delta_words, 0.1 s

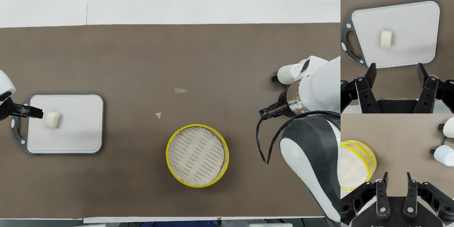R 282 637 67, -1 100 -8, 94 4 34, 42. L -453 678 67, 3 100 -6, 99 -4 -11, 71. Camera 896, -2 99 10, 100 2 0

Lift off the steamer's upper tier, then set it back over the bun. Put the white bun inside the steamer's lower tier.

R left 32 down 12 near 17 tipaway 1 ccw 6 tipleft 2 L left 13 down 30 near 5 tipaway 2 cw 2 tipleft 1 open 1
